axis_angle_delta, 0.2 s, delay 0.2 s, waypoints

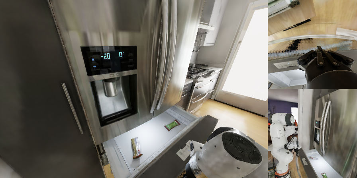R 266 268 -46, 21 -1 -98, 31 95 6, 0. Camera 265 549 514, 67 -61 -41, -68 -73 -3

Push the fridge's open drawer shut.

position: 0.0 -0.8 -0.2; rotation: -0.98 0.20 -0.08 0.9; gripper: 0.0
